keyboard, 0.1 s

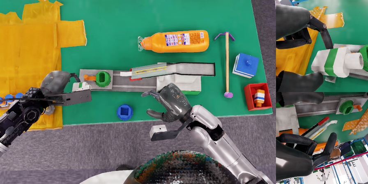R 30 799 163, -82 54 18, -26 -63 73, 53, tips 25 112 132, 35 138 156, 23 95 76, -2 102 77, -25 106 74. L -230 886 238, 37 93 -1, -6 2 -100, 38, tips 46 -124 114, 48 -137 149, 20 -97 66, 0 -104 68, -17 -108 66. Camera 985, 0 97 24, 100 0 0

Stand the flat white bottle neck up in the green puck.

R> x1 L> d25 r5 s6 e2 l3 x5
